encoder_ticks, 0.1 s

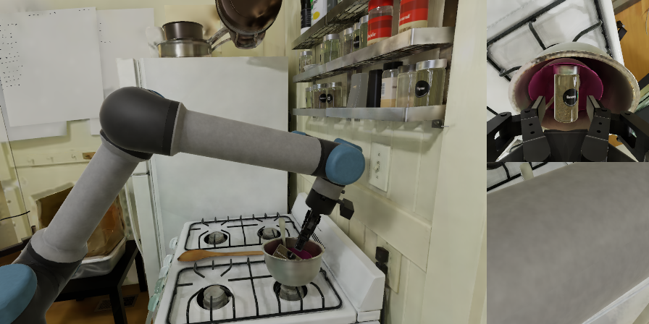R joints -193 -52 67 -82 -84 31, 656 14 138, -35 19 -92, -69 -72 11, 51. Camera 262 -520 517, 38 90 -22, 92 -40 -4
-147,1454,2811,1112,1094,2398,51

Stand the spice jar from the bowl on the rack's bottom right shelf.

-147,1467,2795,1129,1092,2398,51
